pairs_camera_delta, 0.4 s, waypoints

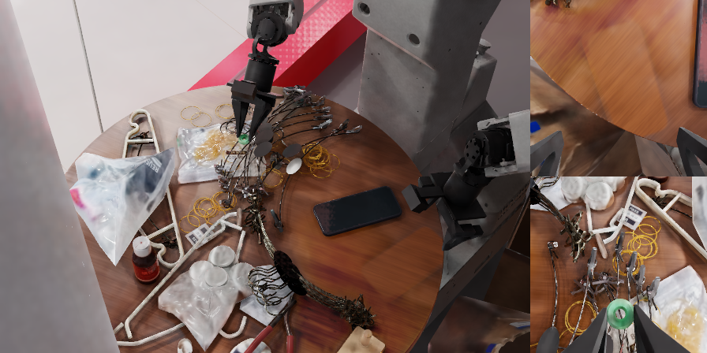R -39 -85 1731, -24 96 15, -94 -27 21, 21. L 310 89 1588, -29 65 70, -32 -76 57, 89. Camera 1459, 0 -59 -81

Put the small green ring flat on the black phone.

R: position x=+110 y=+37 z=-35 rotation rx=-0.7 ry=-17.7 rz=-22.5 grip=-6 | L: position x=+0 y=+0 z=+0 grip=+1
